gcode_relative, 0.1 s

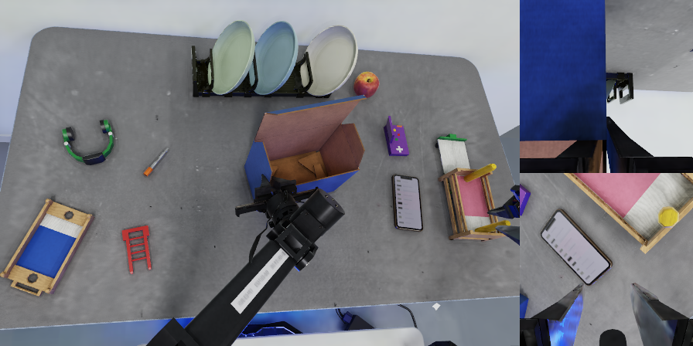R 300 -453 187, 30 14 -94, -77 -54 -32, 39. L 402 59 157, 80 19 -57, -23 97 0, 3. Camera 145 206 860, 35 -18 -92, -5 -98 17

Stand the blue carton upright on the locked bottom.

T1 G91 G1 X0.2 Y-14.0 Z-0.3 A-0.1 B3.4 C-7.0 S39.8
T2 G91 G1 X-0.1 Y0.0 Z0.5 A0.2 B0.1 C0.1 S24.0
